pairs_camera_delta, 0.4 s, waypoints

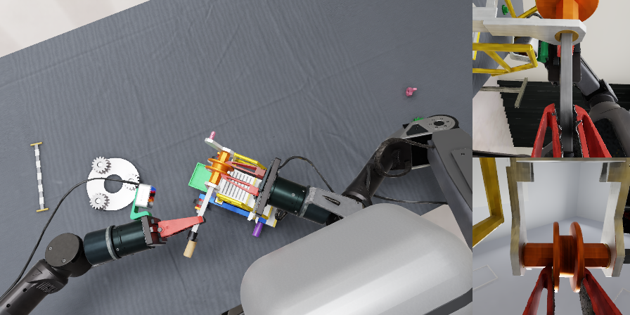R -10 27 664, -93 -35 10, -37 91 -21, 19. L -76 118 654, 96 -26 5, -1 -24 -97, 9. Camera 923, 0 -23 -97

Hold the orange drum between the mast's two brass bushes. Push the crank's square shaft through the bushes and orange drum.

R: position x=+0 y=+0 z=+0 grip=-19 | L: position x=+7 y=-16 z=+4 rotation rx=-0.3 ry=+0.0 rz=-0.2 grip=-9
